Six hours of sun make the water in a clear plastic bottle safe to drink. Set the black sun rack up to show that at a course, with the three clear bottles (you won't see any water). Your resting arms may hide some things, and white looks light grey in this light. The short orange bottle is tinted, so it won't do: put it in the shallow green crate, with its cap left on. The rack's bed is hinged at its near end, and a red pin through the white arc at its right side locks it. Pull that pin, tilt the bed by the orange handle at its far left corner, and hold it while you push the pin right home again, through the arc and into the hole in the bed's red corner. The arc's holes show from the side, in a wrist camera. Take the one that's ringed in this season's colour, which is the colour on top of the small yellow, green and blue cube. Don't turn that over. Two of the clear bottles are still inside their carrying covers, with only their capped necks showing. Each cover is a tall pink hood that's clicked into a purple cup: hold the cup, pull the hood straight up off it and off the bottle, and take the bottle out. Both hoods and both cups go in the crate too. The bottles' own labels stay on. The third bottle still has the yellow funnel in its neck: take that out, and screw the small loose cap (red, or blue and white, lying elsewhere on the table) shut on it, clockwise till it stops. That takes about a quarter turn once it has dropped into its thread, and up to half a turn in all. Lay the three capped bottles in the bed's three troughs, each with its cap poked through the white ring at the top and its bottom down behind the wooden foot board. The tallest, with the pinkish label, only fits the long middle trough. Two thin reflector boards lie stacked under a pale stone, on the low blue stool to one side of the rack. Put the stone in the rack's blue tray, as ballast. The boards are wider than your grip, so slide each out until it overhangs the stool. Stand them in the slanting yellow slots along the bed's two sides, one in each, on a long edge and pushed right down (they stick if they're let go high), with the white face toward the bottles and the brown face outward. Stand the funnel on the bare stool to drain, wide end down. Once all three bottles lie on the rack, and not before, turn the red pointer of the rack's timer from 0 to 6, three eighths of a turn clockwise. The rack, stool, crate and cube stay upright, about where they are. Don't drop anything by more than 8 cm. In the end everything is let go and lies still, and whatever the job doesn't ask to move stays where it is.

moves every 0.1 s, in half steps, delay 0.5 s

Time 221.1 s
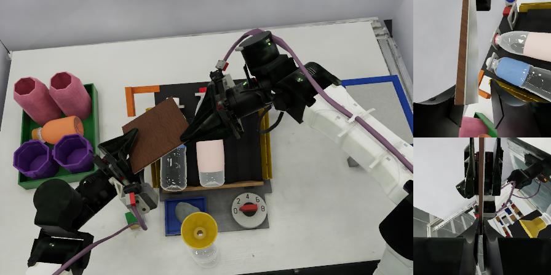C565 R489647322410534473543581460005 L470662329570500571542581459037

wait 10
L500500500500500500463
L500500500500500500463
L500500500500500500475
hold
L502504498
L502504498
hold
hold
